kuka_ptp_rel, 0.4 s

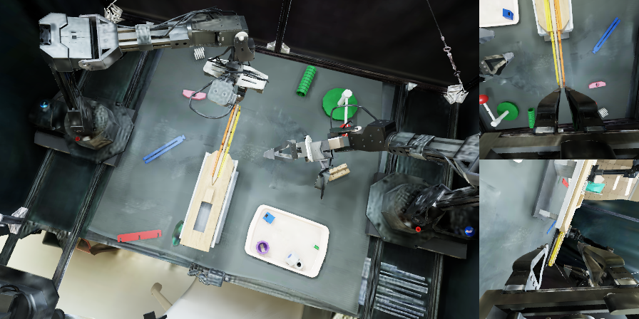R joints -26 0 53 114 49 110, 31 -61 148, -35 87 -35, -37 22 90, 60. L joints 26 18 -11 -14 90 121, 140 67 180, -27 1 -96, 9 100 -2, 8. Camera -204 -40 936, 24 7 -97, 26 -97 0

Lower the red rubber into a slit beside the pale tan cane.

R: GRIP(61.4)
L: PTP_REL {A1 -5.87, A2 -6.93, A3 7.79, A4 1.06, A5 -1.90, A6 1.63}
L: GRIP(13.0)
